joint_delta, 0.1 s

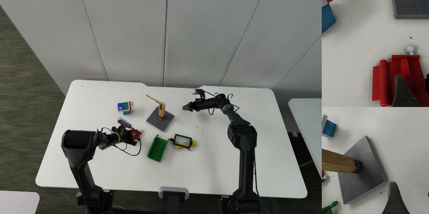R joints 5 143 -111 56 56 -51, 525 -107 76, 19 72 -67, 46 -67 -59, 39. L joints -1 111 -33 54 -32 -28, 347 207 54, 52 -43 -74, -56 -83 9, 29. Camera -80 48 1042, 53 0 -85, 4 -100 3

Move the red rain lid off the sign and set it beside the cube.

L480555464450479542499
